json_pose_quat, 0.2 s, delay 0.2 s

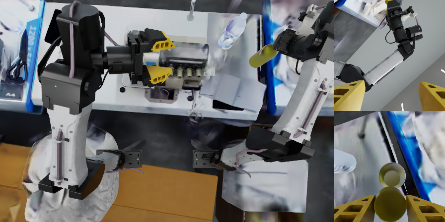R 428 -400 555, 44 -16 -88, -36 -93 -1, 30. L 309 -6 751, 13 -95 -29, 68 -12 72, 56. Camera 161 -9 1166, 7 1 -100, 0 -100 -1
{"right": {"position": [0.428, -0.400, 0.555], "rotation": [0.039, 0.954, -0.177, 0.239], "gripper": 0.030}, "left": {"position": [0.309, -0.006, 0.751], "rotation": [0.572, 0.729, 0.334, -0.172], "gripper": 0.056}}

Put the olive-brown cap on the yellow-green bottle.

{"right": {"position": [0.426, -0.402, 0.550], "rotation": [0.038, 0.955, -0.182, 0.231], "gripper": 0.000}}
